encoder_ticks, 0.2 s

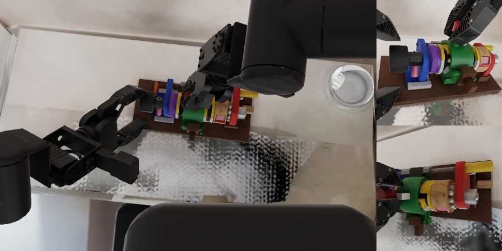R joints -97 -20 111 -104 96 -49 -4, 345 54 113, -3 34 -94, -100 4 4, 20. L joints 152 104 96 -131 -13 27 8, 336 155 59, 62 -49 -61, -69 2 -73, 75. Camera 135 36 855, 21 2 -98, 9 -100 0
947,1821,3316,860,3135,1488,1999,20,3777,3233,3140,559,1902,2355,2140,75

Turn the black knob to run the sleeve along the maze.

947,1821,3316,860,3135,1488,1999,0,3732,3223,3176,540,1985,2354,2021,75
